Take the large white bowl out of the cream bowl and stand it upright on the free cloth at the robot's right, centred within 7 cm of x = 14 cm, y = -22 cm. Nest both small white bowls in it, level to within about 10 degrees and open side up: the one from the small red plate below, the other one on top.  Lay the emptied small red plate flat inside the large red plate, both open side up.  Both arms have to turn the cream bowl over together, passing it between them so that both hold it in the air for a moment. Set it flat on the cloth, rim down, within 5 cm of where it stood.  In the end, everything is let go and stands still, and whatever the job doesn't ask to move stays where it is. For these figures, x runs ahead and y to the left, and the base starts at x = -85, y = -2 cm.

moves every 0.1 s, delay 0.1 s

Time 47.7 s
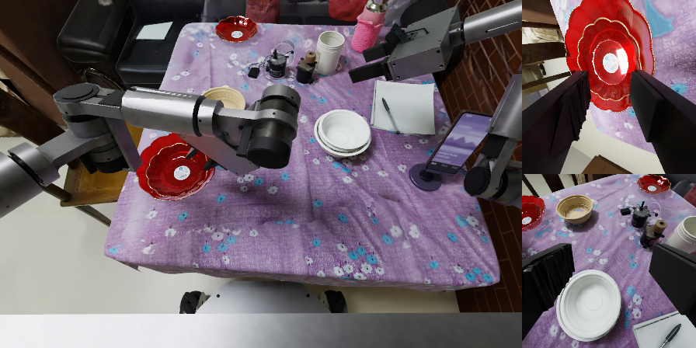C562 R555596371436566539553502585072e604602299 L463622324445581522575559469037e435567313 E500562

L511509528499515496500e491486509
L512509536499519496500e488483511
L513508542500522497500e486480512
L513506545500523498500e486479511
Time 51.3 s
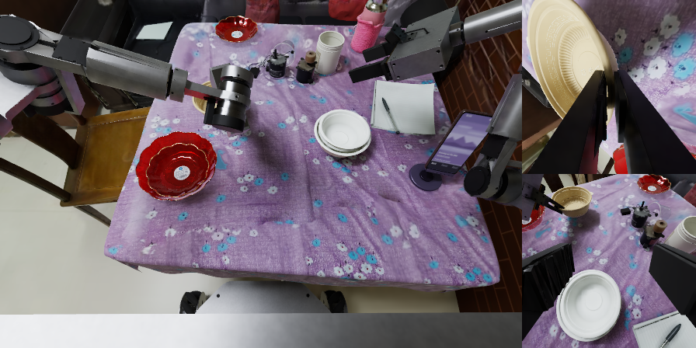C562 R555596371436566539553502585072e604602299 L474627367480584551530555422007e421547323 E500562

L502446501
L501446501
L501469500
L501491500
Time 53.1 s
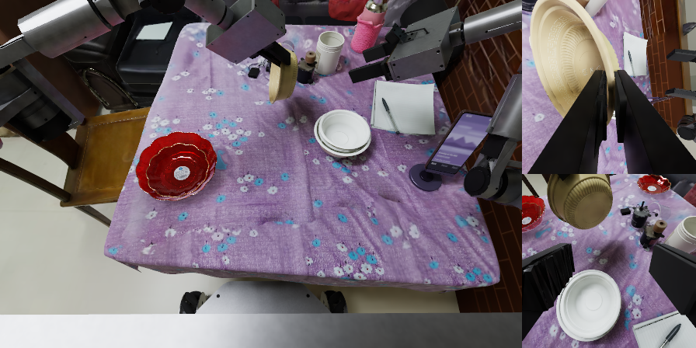C562 R555596371436566539553502585072e604602299 L514594379573564524568429483006e401563323 E500562

L480477544484479474495e483521493
L485488527490488485495e490512495
L493497510496496495495e496505498
hold
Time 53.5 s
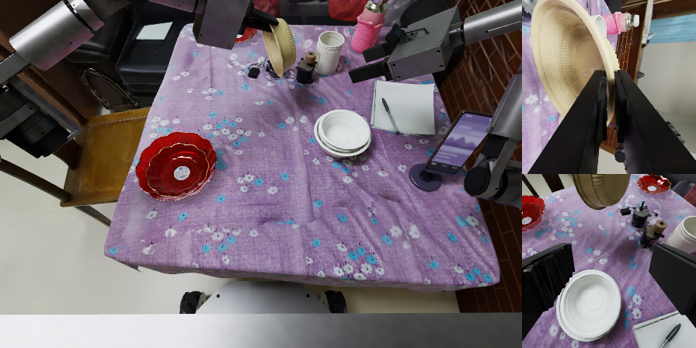C562 R555596371436566539553502585072e604602299 L507586395583544534542410515006e395570321 E500562

hold
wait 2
R497500501e499501499
R489502501503499500500e497505495
R479504500506498501500e494510488
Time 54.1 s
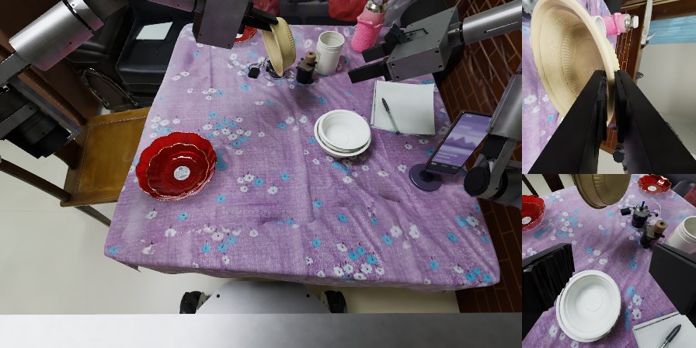C562 R554596372436565540553500585072e603604297 L507585395583544534542410515006e395570321 E500562

R469505497509498502500e492515482
R459504493511497503500e490518477
R451502487512496504500e488519473
R445497481513495506500e487519469
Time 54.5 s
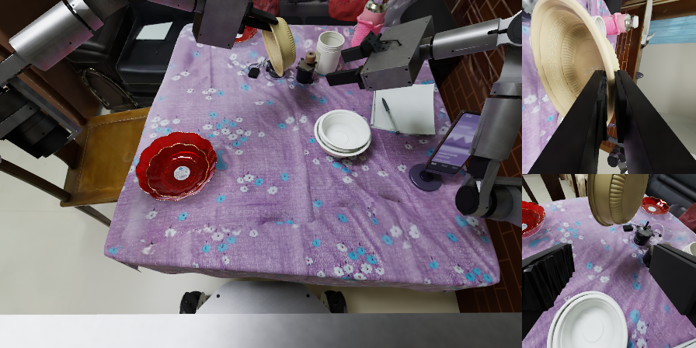C562 R540597370432557547551490586072e600609291 L507586395583544534542410515006e395570321 E500562

R441491474514494509500e486519465
R440484467514494511500e486518462
R441477460514495513500e486516460
R446469455513495515500e486514459
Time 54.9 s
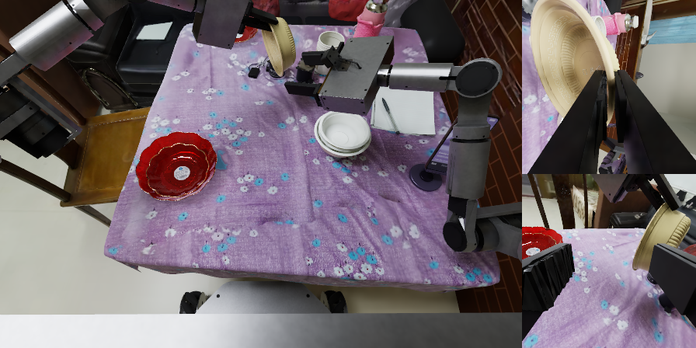C562 R512589357420531552547477585072e594617274 L507586395583544534542410515006e395570321 E500562

R453464452512496516500e486511461
R462459453510497516500e488508463
R471458455508497516500e488505467
R479459461507498515500e490504470
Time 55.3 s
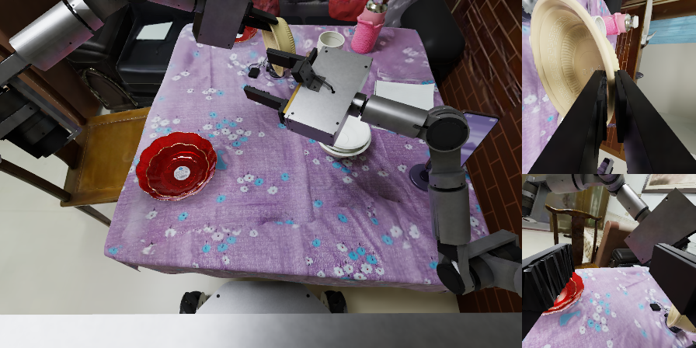C562 R495571337414502550548475584072e589621259 L507586395583544534542410515006e395570321 E500562

R487465468505499513500e492502475
R493473477504500510500e495501481
R496485486502500506500e497500489
R498495494e499500496
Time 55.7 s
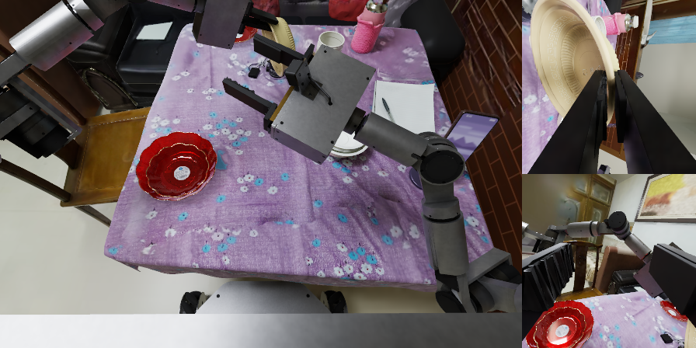C562 R491560328414487549551477583072e586622251 L507586395583544534542410515006e395570321 E500562

hold
hold
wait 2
R501502504499501500500e500500501
R503507516498504501500e500500501
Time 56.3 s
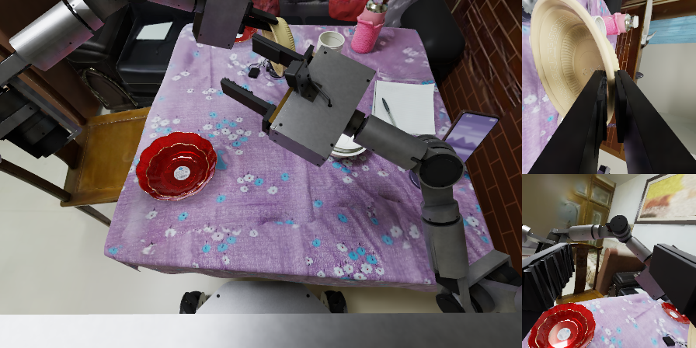C562 R491559327414486550552478583072e586622250 L507586395583544534542410515006e395570321 E500562

R505514531497508502500e501500500
R508522543496511502500e502500501
R513530551496514503500e503501501
R518536554496516503500e504501500
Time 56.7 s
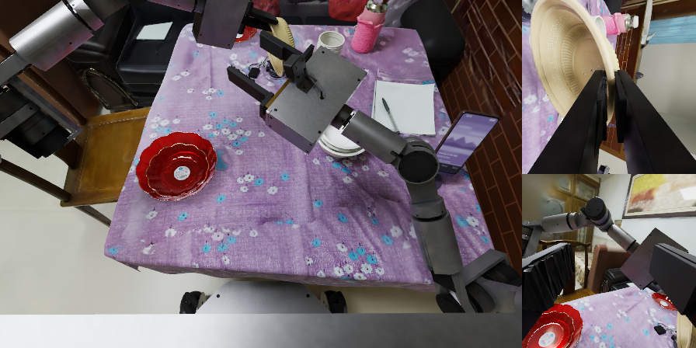C562 R494566342422485561563484576072e586622251 L507586395583544534542410515006e395570321 E500562

R522542554497517501500e504501501
R525545550499518501500e504501501
R528546544500517500500e504501500
R528545536500516499500e504500501
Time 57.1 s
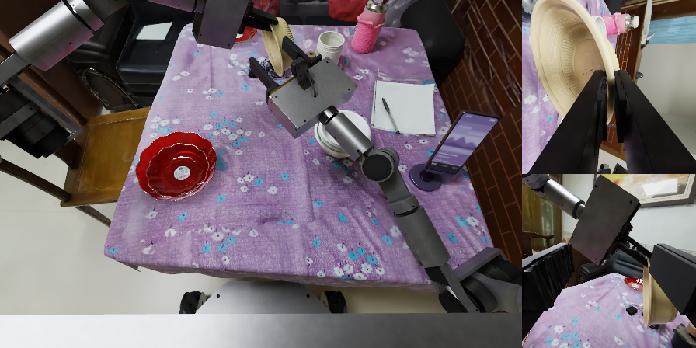C562 R506586367444485582583487554072e588622251 L507586395583544534542410515006e395570321 E500562

R528540529501514499500e503500501
R525535521503512497500e504501502
R521529515503510497500e503500501
R514522509502506499500e502500501
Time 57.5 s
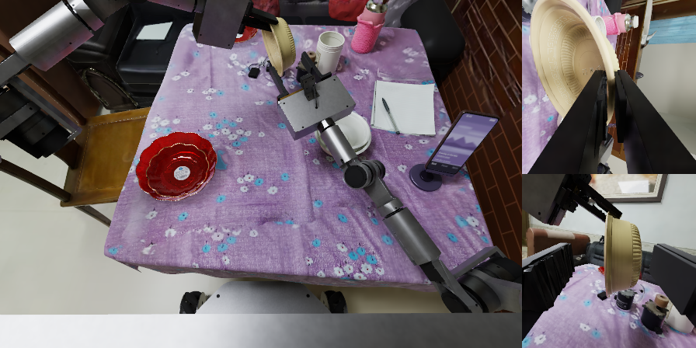C562 R516601376460483590591484537072e589622251 L507586395583544534542410515006e395570321 E500562

R508512504501503499500e501500500
R503504501e500500499
hold
hold
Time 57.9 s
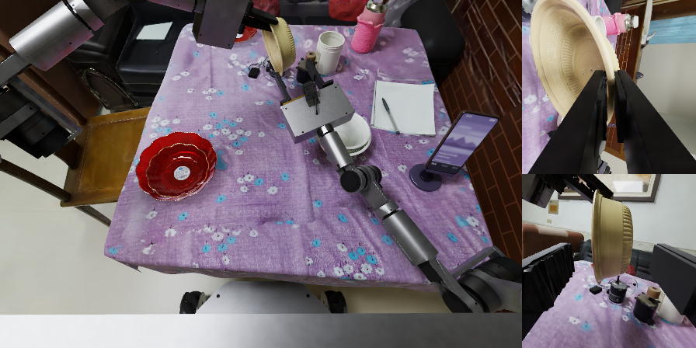C562 R518603377462483591592483535072e589622252 L507586395583544534542410515006e395570321 E500562

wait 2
R496499511e496498511
R488495532e488494532
R487491537e485492536
R493491519e492495519
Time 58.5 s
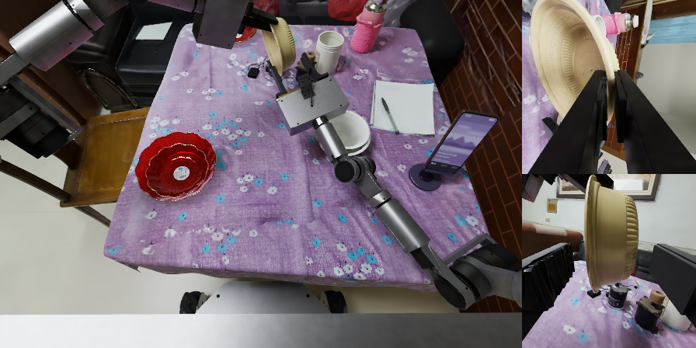C562 R515603385462483591592483535072e587621258 L507586395583544534542410515006e395570321 E500562

R498496504
hold
hold
hold
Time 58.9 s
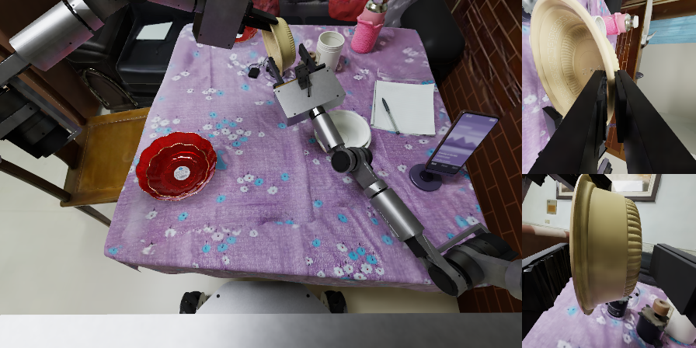C562 R514601388462482591592483535072e585620262 L507586395583544534542410515006e395570321 E500562

R500500500500500500460
R500500500500500500460
R500500500500500500460
R500500500500500500460
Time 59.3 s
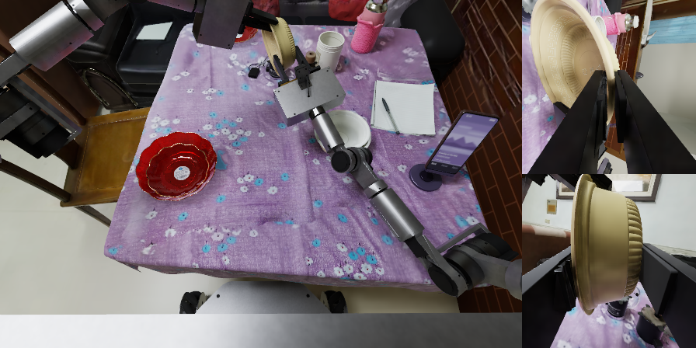C562 R514601388462482591592483535046e585620262 L507586395583544534542410515006e395570321 E500562

R500500500500500500460
R500500500500500500460
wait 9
L501500500500500500521
L501500500500500500521
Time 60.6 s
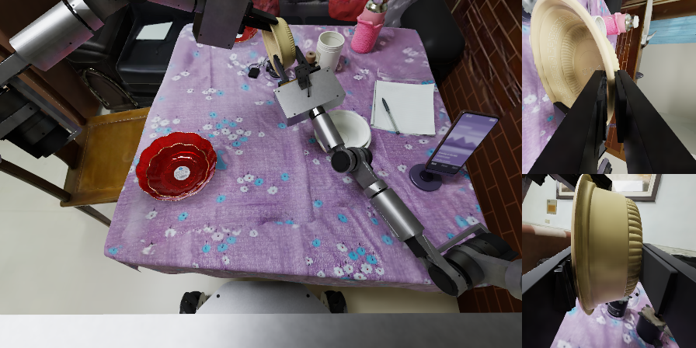C562 R514601388462482591592483535046e585620262 L507586395583544534542410515011e395570321 E500562

L500500500500500499510
hold
hold
hold
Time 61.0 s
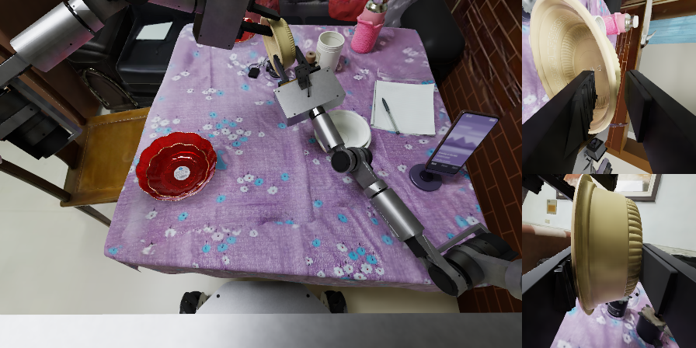C562 R514601388462482591592483535046e585620262 L507586395583544534541410515027e395571321 E500562

L495497498500500500510
L490494496500500500510
L488494496
L488494495
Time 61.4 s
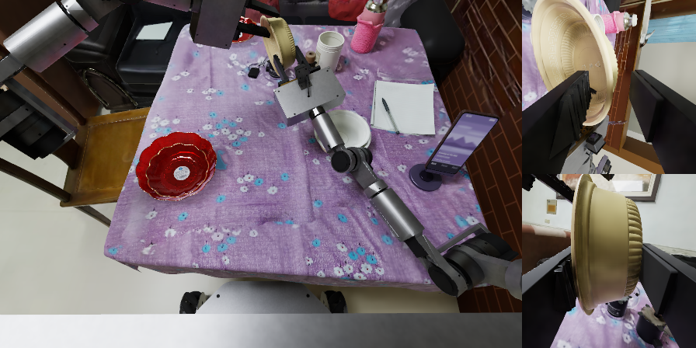C562 R514601388462482591592483535046e585620262 L504584393584543533541410514037e391571320 E500562

L487494496
L487494496
L493497498
L485489495
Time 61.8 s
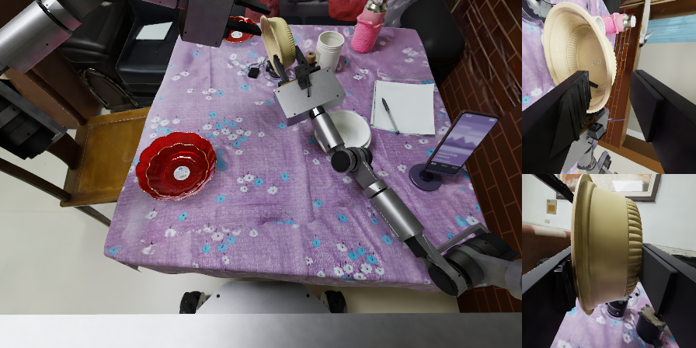C562 R514601388462482591592483535046e585620262 L500581392584543533541410514037e385570320 E500562

L473479490
L467475490
L468476489
L468475489
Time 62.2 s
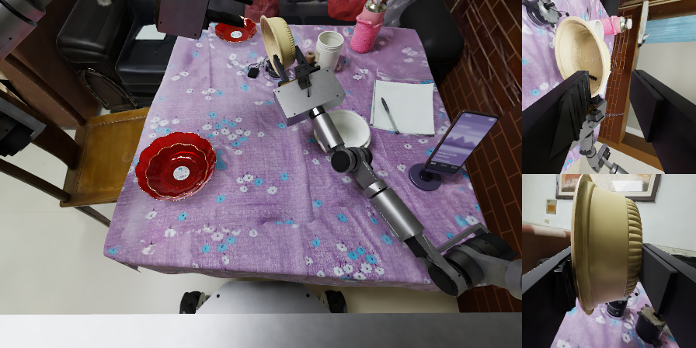C562 R514601388462482591592483535046e585620262 L490574388584544533541410514037e378568318 E500562

L468475489
L481486494
L495496499
hold
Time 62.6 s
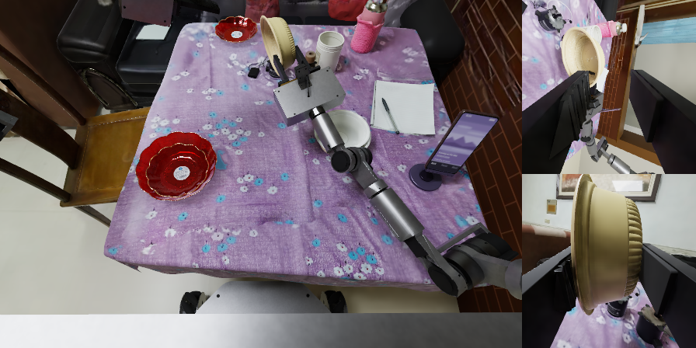C562 R514601388462482591592483535046e585620262 L479566384584543534541410514037e369566316 E500562

hold
hold
R491501499501498496490e499499503
R466505494503494484490e497498510
R439510487507489470490e495495518
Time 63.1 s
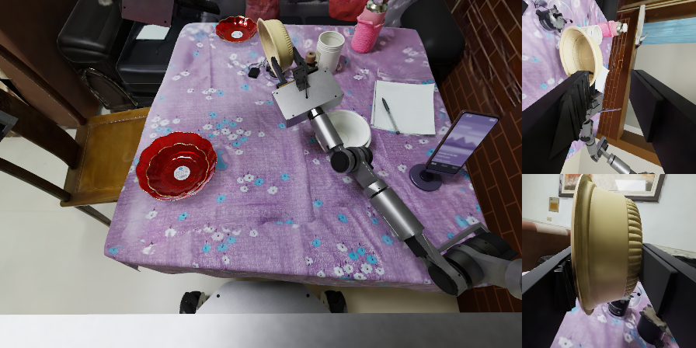C562 R511602388459484590590476537046e585620263 L480566384584543534541410514037e369566316 E500562

R423517481510485459490e493493525
R426526480514484451490e491490529
R438532481518484448490e493488532
R457534488520487448490e492487531
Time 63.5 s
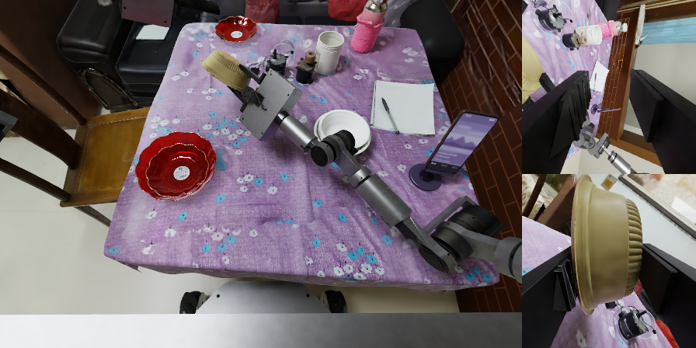C562 R478615378435509575536416541046e581616274 L480566384584543534541410514037e369566316 E500562

R474530495518490454490e492487527
R488520501515493464490e494489521
R496510503510496479490e496493513
R499503502504498493490e499497505
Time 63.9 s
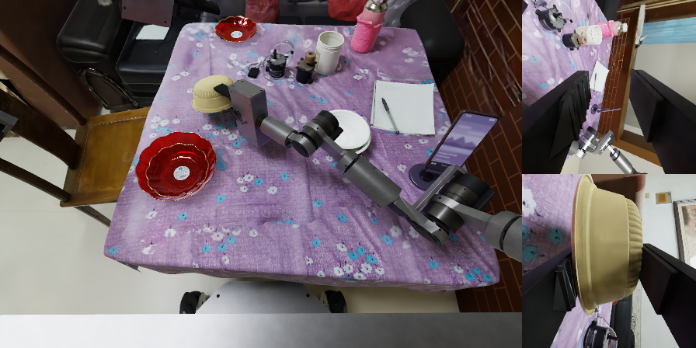C562 R471625377437527572483404522046e579612283 L480566384584543534541410514037e369566316 E500562

hold
hold
hold
hold
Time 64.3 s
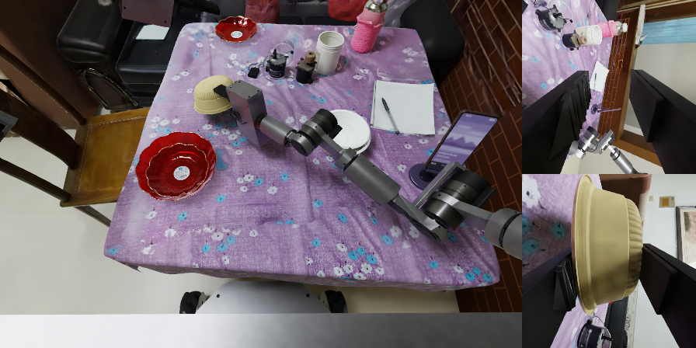C562 R471625377436528572482404521046e579612284 L480566384584543534541410514037e369566316 E500562

R500506500
R500512500
R500514499
R500514499
R500514500
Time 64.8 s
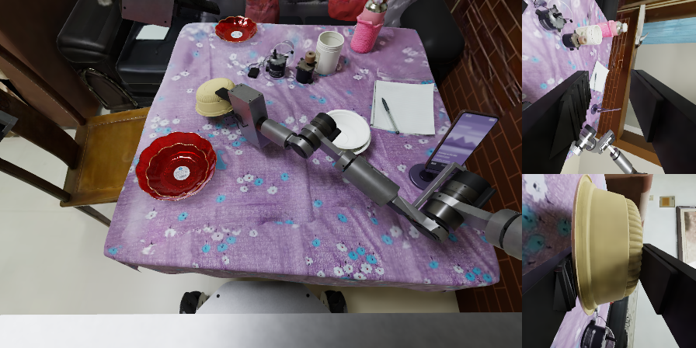C562 R472630378437527572482404520046e579612283 L480566384584543534541410514037e369566316 E500562

R500513500
R500510499
R500507500
R500504500500500499528
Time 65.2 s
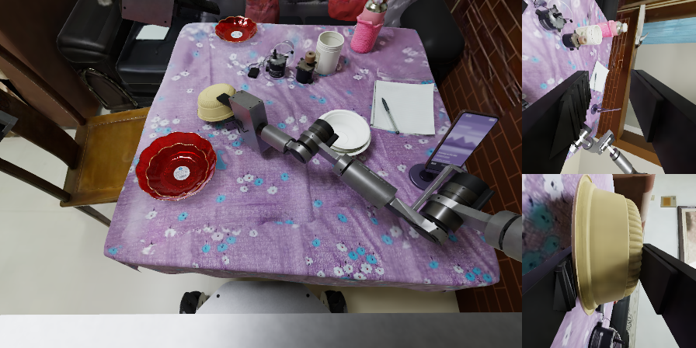C562 R472635378437528572482404521046e579612283 L480566384584543534541410514037e369566316 E500562

R500501500500500499528
R499499500500500500519
hold
hold
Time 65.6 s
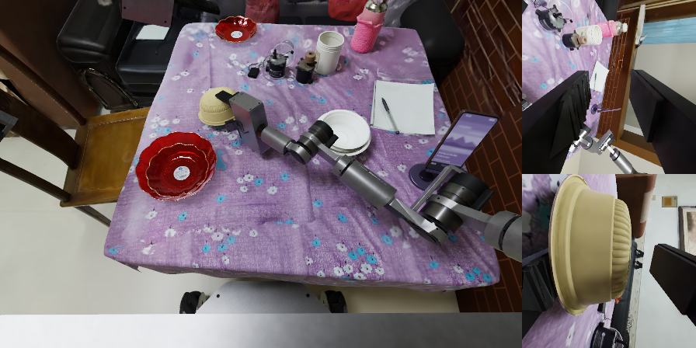C562 R472635378437528572481404521073e579612282 L480566384584543534541410514037e369566316 E500562

hold
R504503495498500499500
R508505491496500497500
R509505490496500497500
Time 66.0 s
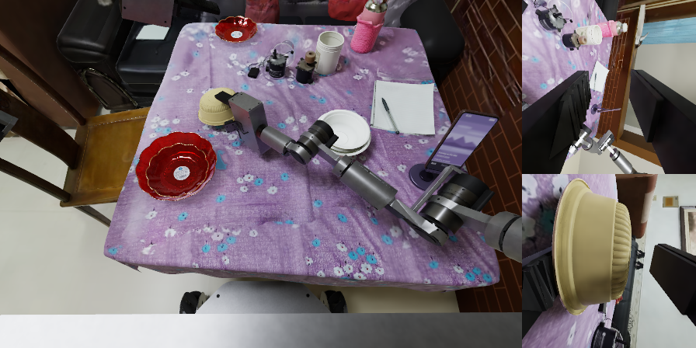C562 R472635376437530572480405523073e579613282 L480566384584543534541410514037e369566316 E500562

R507503493497500498500
R507502492
R508500490
R509501489
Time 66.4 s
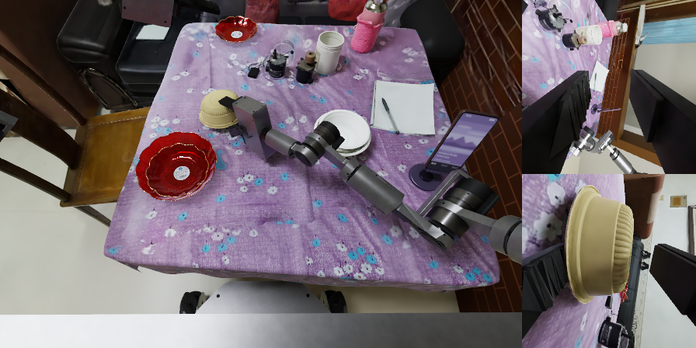C562 R475636372438534570478406526073e583615280 L480566384584543534541410514037e369566316 E500562

R509501489
R509501491
R509480490
R510459489
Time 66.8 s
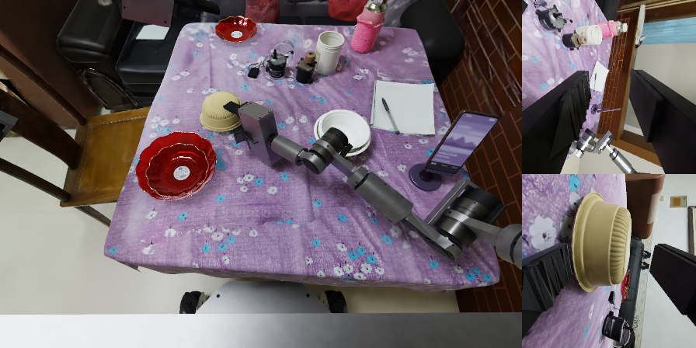C562 R480635367438536570477407527073e586617277 L480566384584543534541410514037e369566316 E500562

R510450489
R510450489
R505471494
R501492499
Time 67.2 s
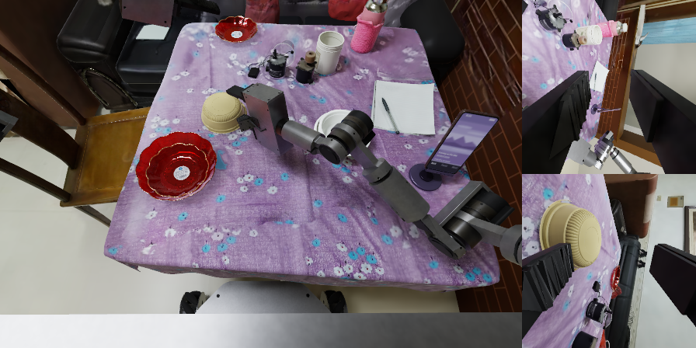C562 R483615364438534571478406526073e588617277 L480566384584543534541410514037e369566316 E500562

hold
hold
hold
hold
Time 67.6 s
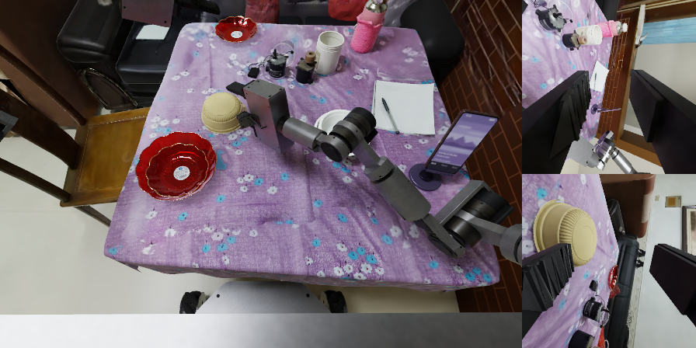C562 R483615364438534571478406526073e588617277 L480566384584543534541410514037e369566316 E500562

hold
hold
hold
hold
